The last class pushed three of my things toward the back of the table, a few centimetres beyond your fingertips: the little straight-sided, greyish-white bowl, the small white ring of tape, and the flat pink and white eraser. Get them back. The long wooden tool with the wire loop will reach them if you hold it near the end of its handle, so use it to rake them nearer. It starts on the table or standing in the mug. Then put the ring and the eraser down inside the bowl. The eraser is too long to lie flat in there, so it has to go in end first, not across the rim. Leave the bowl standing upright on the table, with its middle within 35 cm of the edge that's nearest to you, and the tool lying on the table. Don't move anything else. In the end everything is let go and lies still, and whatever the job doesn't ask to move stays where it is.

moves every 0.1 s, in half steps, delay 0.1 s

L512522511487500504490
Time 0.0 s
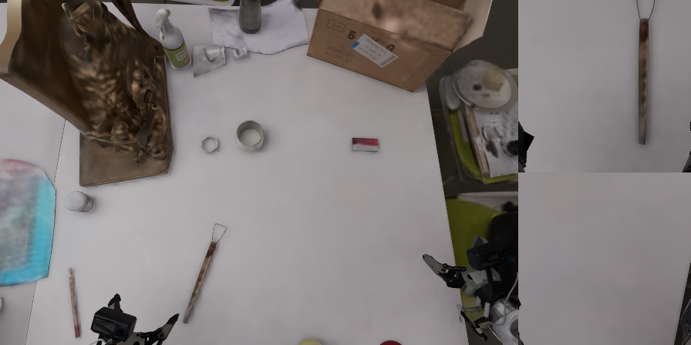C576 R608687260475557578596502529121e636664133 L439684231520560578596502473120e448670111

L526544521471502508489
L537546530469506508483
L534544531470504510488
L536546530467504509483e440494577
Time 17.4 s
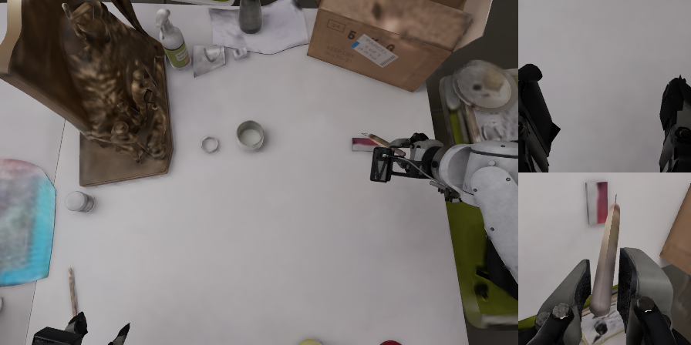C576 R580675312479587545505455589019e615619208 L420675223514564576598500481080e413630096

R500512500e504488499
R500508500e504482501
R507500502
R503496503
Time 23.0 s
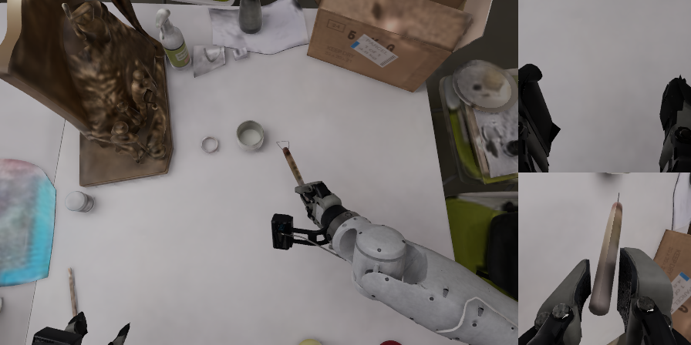C576 R523675291463570560491433573019e611619209 L420675223514564576598500481080e413630096

R455512549510486499490
R460514549510486499490
R462514544508486499490
R476512529506492498490
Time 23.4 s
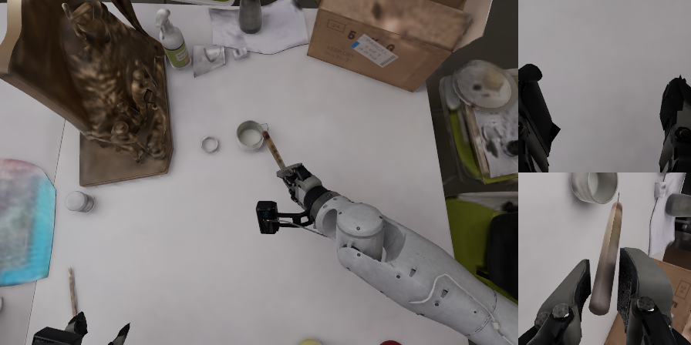C576 R514676302455565561484427566019e601621212 L420675223514564576598500481080e413630096

R480510523504494499490
R480508522504492501490
R484508520504494499490
R487508517504496499490
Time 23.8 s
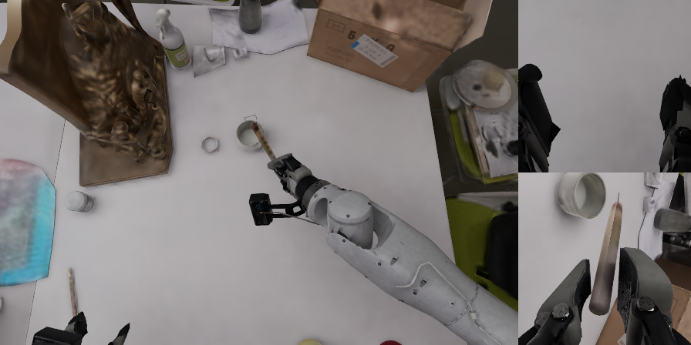C576 R509677307452563561480424563019e594621213 L420675223514564576598500481080e413630096

R487508513
R494508508502498499490
R494504508
R492504509502498499490
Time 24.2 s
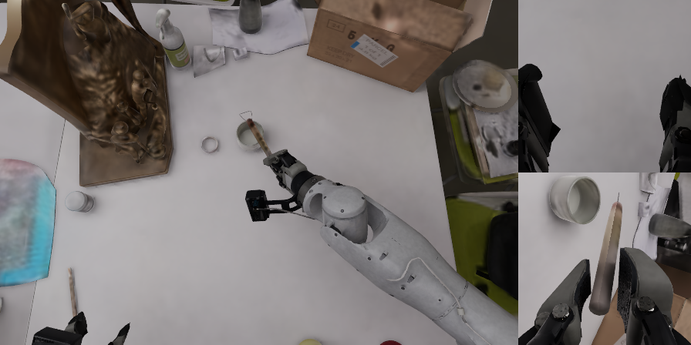C576 R507678310451562561479423561019e590622213 L420675223514564576598500481080e413630096

R490506508502496499490
R491508510
R496504508500498500490
R498504501
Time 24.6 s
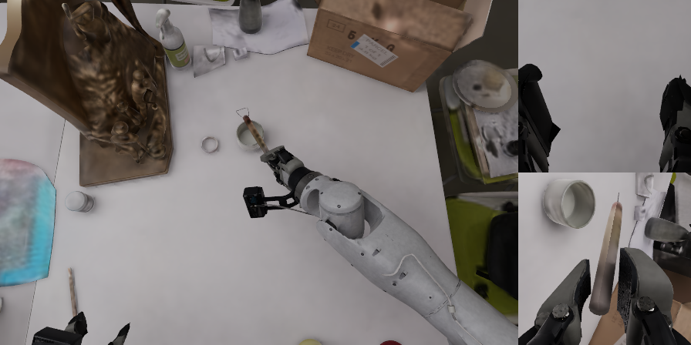C576 R505678312449561561478422559019e586622213 L420675223514564576598500481080e413630096

R502504499
R502504499
R502504499
R502504499
hold
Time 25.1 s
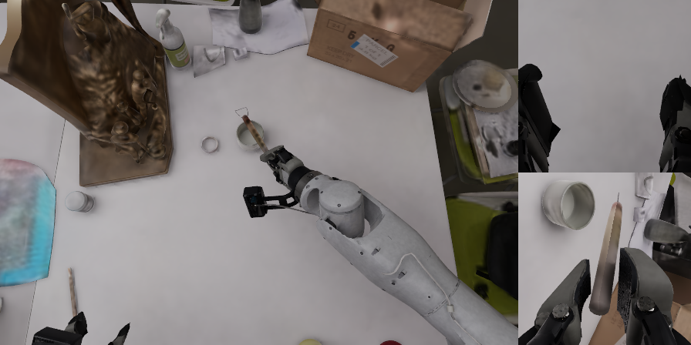C576 R505678312449561561477422559019e586622213 L420675223514564576598500481080e413630096

hold
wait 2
R492522509497502497490
R487544517491504492490
R488546508492504494490
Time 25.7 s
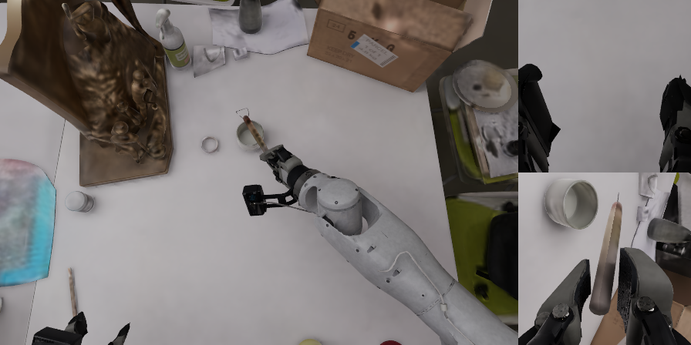C576 R505680313450562560477423560019e584623213 L420675223514564576598500481080e413630096

R496536501
R506516492495500497490
R507498483491500497490
R509484478488500496490
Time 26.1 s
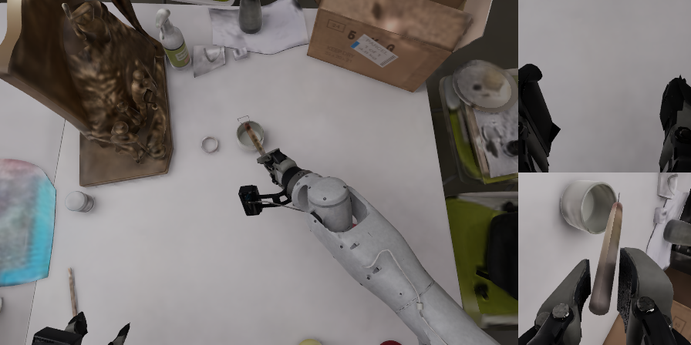C576 R504687312453567557475428565019e576625212 L420675223514564576598500481080e413630096

R511480475488500496490
R511476469486500496490
R512472466485500494490
R513470462483498493490
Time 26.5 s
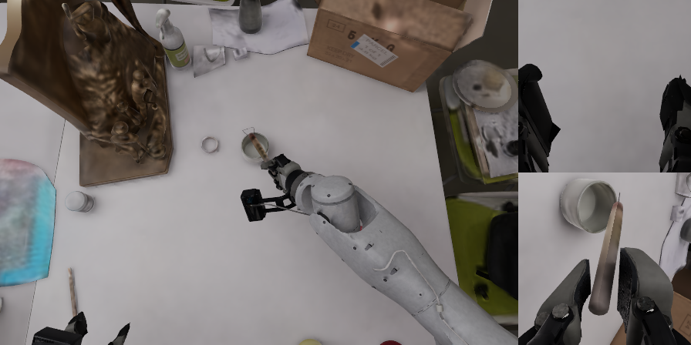C576 R506684306456575550473436572020e582621213 L420675223514564576598500481080e413630096

R512468460481498494490
R515470457484500495490
R516472454485500494490
R519478451487500494490
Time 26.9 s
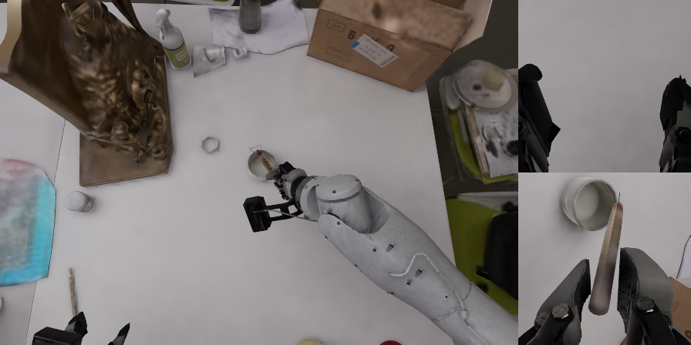C576 R509680298460582540470446579020e586618214 L420675223514564576598500481080e413630096

R518478452488500496490
R519480449488498496490
R517480450488498496490e533468497
R517482450488500496490e528462497
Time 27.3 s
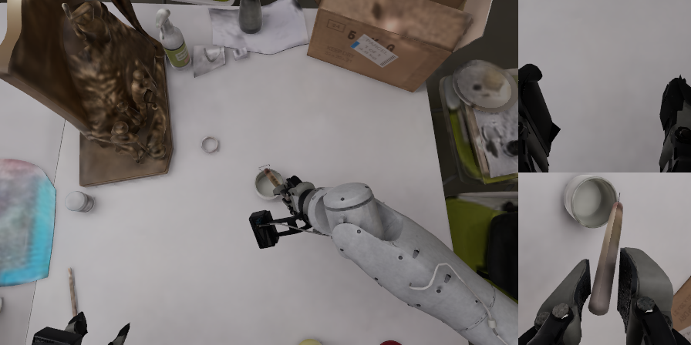C576 R513676286463588530468457584020e594614213 L420675223514564576598500481080e413630096

R523484454489500493490
R523486454487500494490
R521486451488500496490
R521486451490498495490
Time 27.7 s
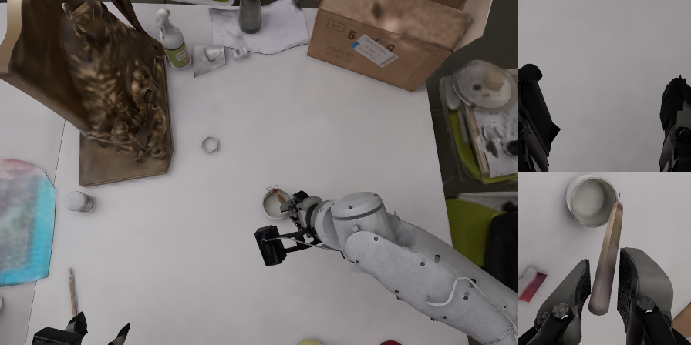C576 R517673276467592522466467588020e599609213 L420675223514564576598500481080e413630096

R521488451490498495490
R522492446492500496490
R524494441e544474485
R526496434e551476483
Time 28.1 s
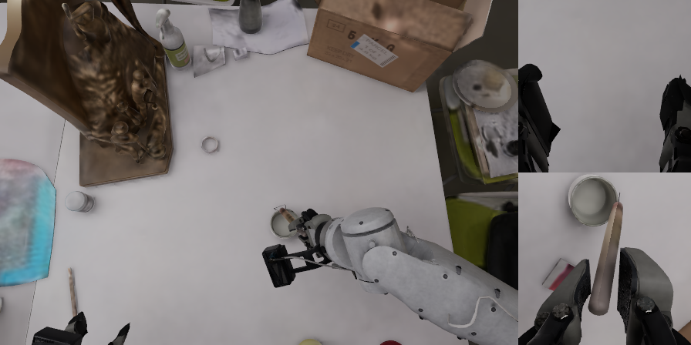C576 R521672267469594516465474590020e605606211 L420675223514564576598500481080e413630096

R528498433
R528500432
R528498432
R528498432
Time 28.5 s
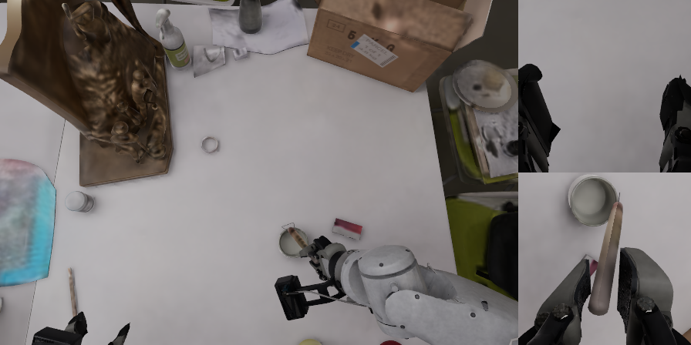C576 R527671252469594516466474590020e616602207 L420675223514564576598500481080e413630096

R528498432
R524500439
R521498444
R516490465
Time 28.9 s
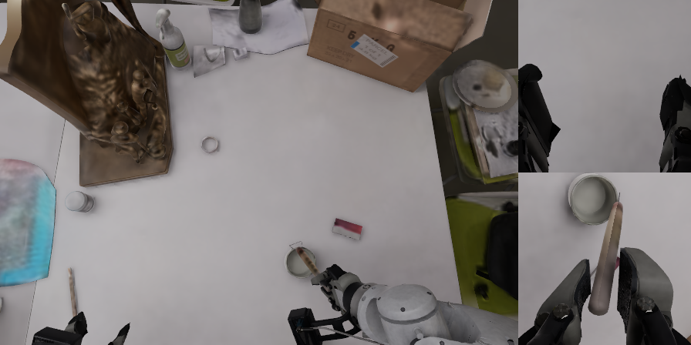C576 R532671239469594516465474590020e624602203 L420675223514564576598500481080e413630096

R508480480e512504492
R499454504e499494498
R491434516
R491436522
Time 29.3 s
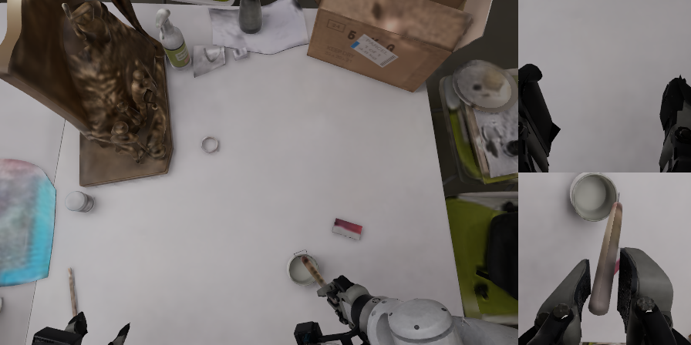C576 R533666236470594514465475590020e627601201 L420675223514564576598500481080e413630096

R493450517
R497474509
R499490504
hold
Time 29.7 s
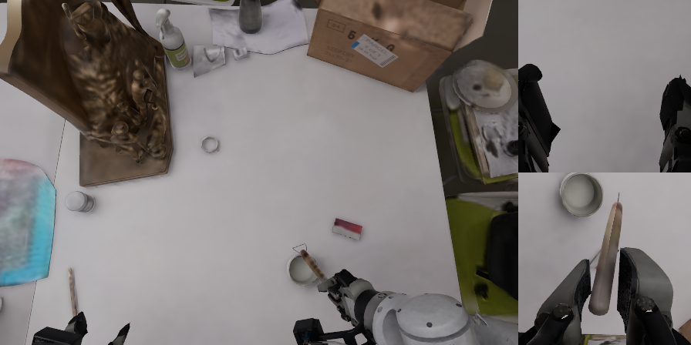C576 R532658239469594515465474590019e625597202 L420675223514564576598500481080e413630096

hold
R482502521500508506490
R465508541500516513490
R457512548499520517490
R455512549499522517490
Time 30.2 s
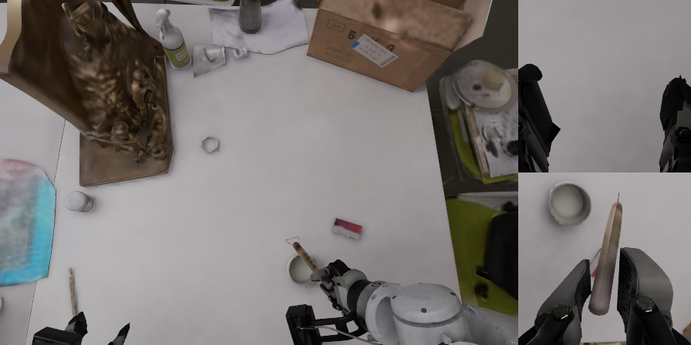C576 R529658243466592518472472592019e623598203 L420675223514564576598500481080e413630096

R455512549499520517490
R457512548499520517490
R458512550501522516490
R455512549501520516490e470536517
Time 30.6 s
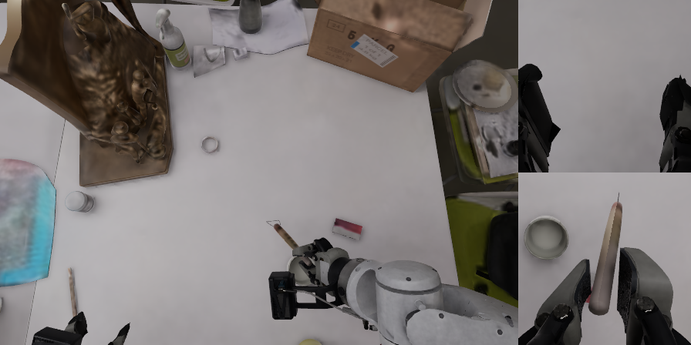C576 R519661255457587525493469595019e617603207 L420675223514564576598500481080e413630096

R455512547499520517490e470540517
R455514547499520517490
R457514548499520517490
R457514548499520517490
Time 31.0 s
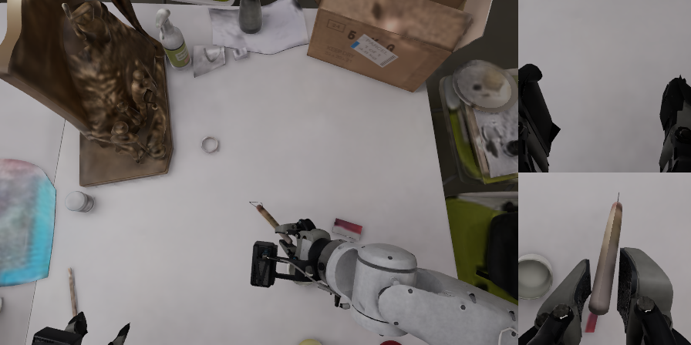C576 R510663265451581532510469594019e611609210 L420675223514564576598500481080e413630096

R457516548501520516490
R457518546501520516490
R457520546499520515490
R457520548499520515490
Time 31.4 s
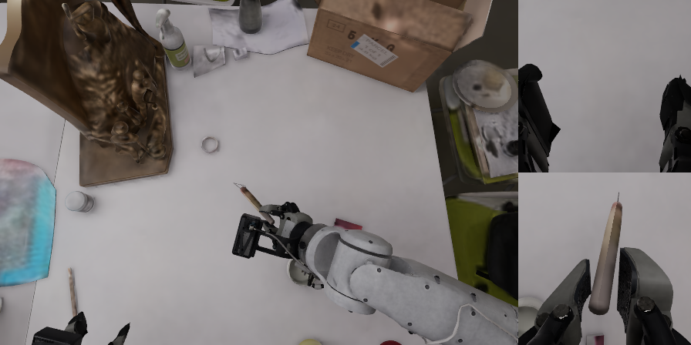C576 R501666276447575541528470591019e603615212 L420675223514564576598500481080e413630096

R457520548499520517490e455540505
R459520548499520517490e452542501
R458522546499520517490
R457520546501520516490
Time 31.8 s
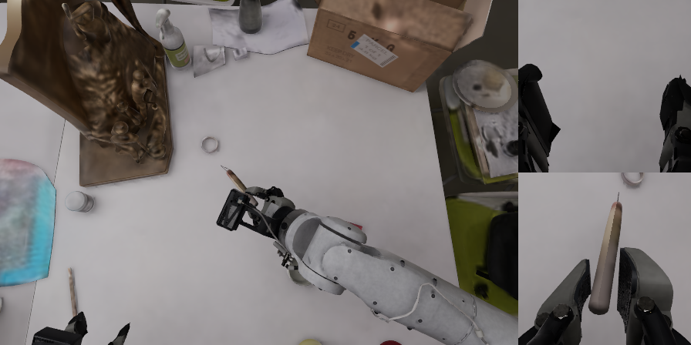C576 R493670286445568549544474586019e594621213 L420675223514564576598500481080e413630096

R475514525499512509490
R478512522499510509490
R475510532501512510490
R474514528501512508490
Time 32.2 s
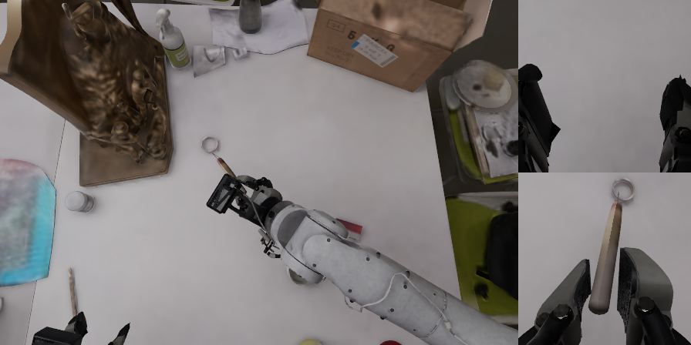C576 R488672292445564554553478582019e587625213 L420675223514564576598500481080e413630096

R486508515500508506490
R490504514500506506490
R489504516500508506490
R486506515499508504490
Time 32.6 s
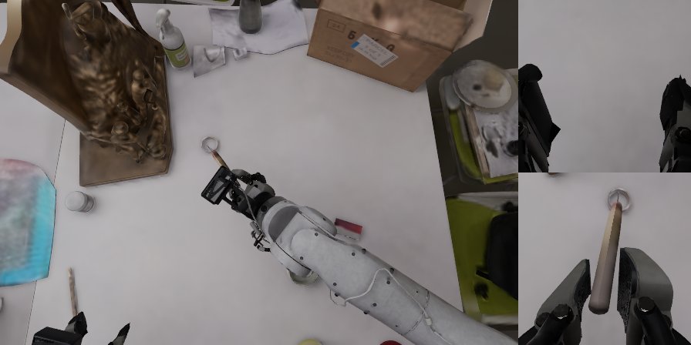C576 R484675297445561558560480577019e580627212 L420675223514564576598500481080e413630096

R487506511499504504490
R489504510499504504490
R494502506
R492502507499504503490
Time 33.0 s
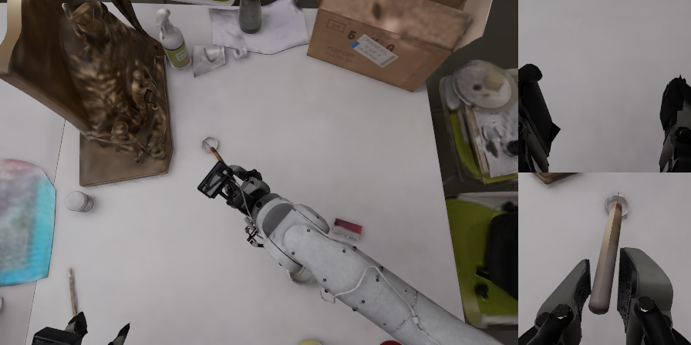C576 R482676299446559560563482575019e576628211 L420675223514564576598500481080e413630096

R492502509501504504490
R490502508501504504490
R496502506
hold
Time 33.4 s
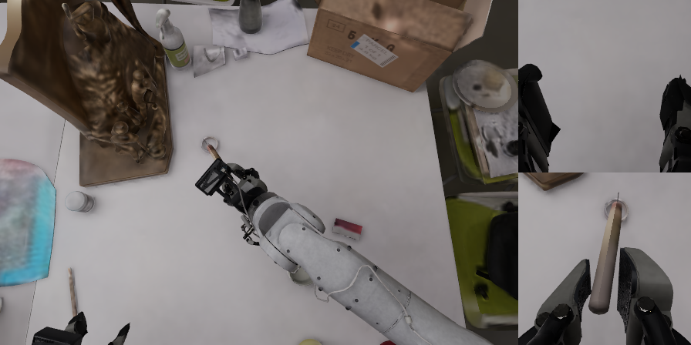C576 R480676301446558561565483574019e573629210 L420675223514564576598500481080e413630096

hold
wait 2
R496520512
R491542522497500499490
R494550513
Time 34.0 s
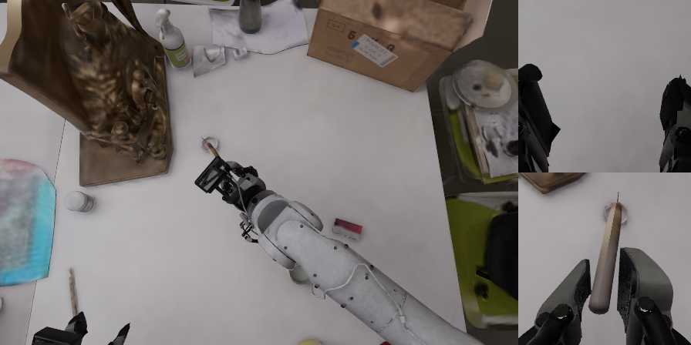C576 R479678303446558561565483574019e570629210 L420675223514564576598500481080e413630096

R499544504
R502528493
R501514483
R505500477497500497490
